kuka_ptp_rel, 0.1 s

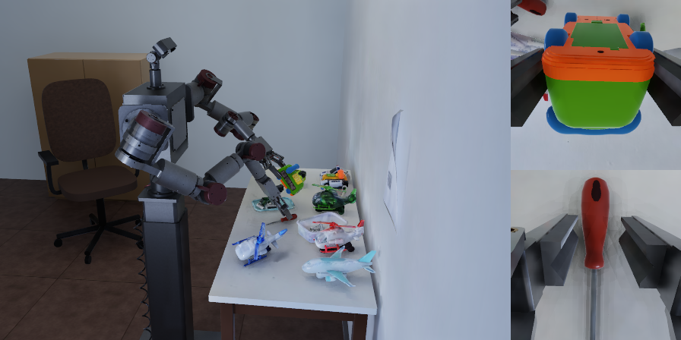R joints 148 -108 -111 -57 2 83 15, 453 20 31, 47 23 -85, 51 -86 5, 31. L joints 38 61 -7 -129 -3 90 99, 435 169 151, 70 -35 -62, 45 90 0, 60. Camera 515 -1774 879, -10 93 -34, 99 11 0

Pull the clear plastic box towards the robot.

R: PTP_REL {A1 1.08, A2 0.89, A3 1.13, A4 -2.26, A5 0.56, A6 3.19, A7 -1.22}
R: GRIP(31.5)
L: GRIP(48.9)
